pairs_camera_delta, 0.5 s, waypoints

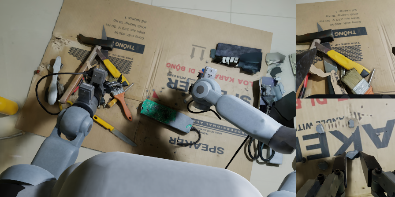R 217 -28 1174, 9 -2 100, 94 34 -8, 21. L -149 -109 1025, 24 -62 75, 95 30 -5, 101. Camera 1176, 0 -22 -97

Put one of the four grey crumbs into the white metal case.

R: position x=+121 y=-4 z=-53 rotation rx=+0.4 ry=-0.2 rz=-1.5 grip=-21
